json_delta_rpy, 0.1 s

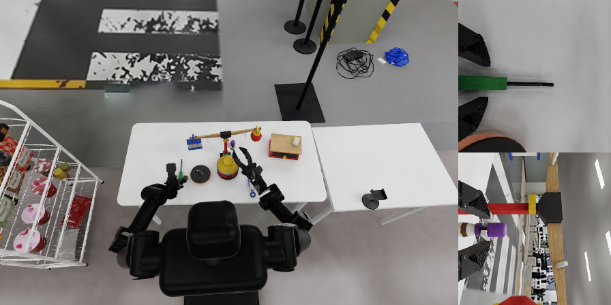R 597 -134 174, 88 46 11, 46 -89 -1, 32. L 514 226 16, 65 -3 -76, -4 -100 1, 41. Camera -103 -36 1395, 49 -3 -87, -5 -100 1

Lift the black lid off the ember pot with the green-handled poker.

{"right": {"grip": 0.39}, "left": {"position": {"x": -0.3, "y": 0.2, "z": -0.3}, "rotation": {"roll": 0.1, "pitch": 0.5, "yaw": 0.0}, "grip": 0.00}}
